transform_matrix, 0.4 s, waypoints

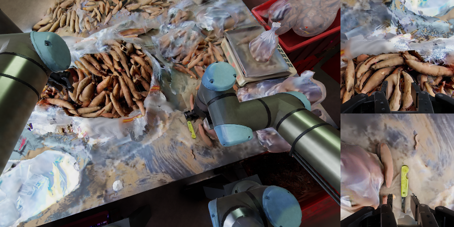R 362 -177 917, 5 1 -100, 1 100 1, 31. L 585 293 1030, 0 0 -100, 34 94 0, 40. Camera 161 -3 1536, 38 -10 -92, -28 -96 -1
right matrix: -0.999 0.010 0.048 0.362 0.010 1.000 0.006 -0.177 -0.048 0.006 -0.999 0.917; gripper: 0.031
left matrix: -0.939 0.343 -0.004 0.585 0.343 0.939 -0.002 0.293 0.003 -0.003 -1.000 1.030; gripper: 0.040

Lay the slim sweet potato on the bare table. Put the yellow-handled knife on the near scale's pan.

right matrix: -1.000 0.010 0.005 0.361 0.010 1.000 0.008 -0.158 -0.005 0.008 -1.000 0.866
left matrix: -0.939 0.343 -0.002 0.586 0.343 0.939 -0.004 0.293 0.001 -0.004 -1.000 1.030
